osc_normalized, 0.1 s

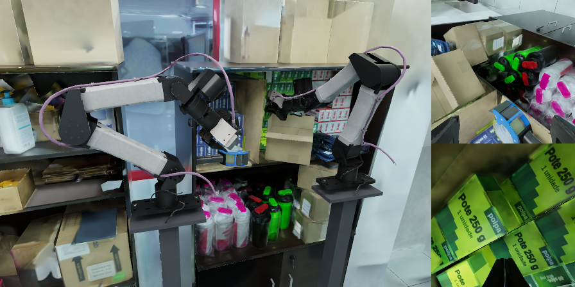R 381 -179 217, 82 50 -28, 52 -47 71, 0. L 38 104 203, 18 -69 -70, -9 69 -71, 61. Camera -695 352 460, 91 -25 -33, -26 -97 1

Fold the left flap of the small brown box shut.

[0.000, -0.001, -0.011, -0.006, 0.017, 0.007, 1.00, 0.027, -0.035, -0.026, 0.003, -0.024, 0.031, -0.35]
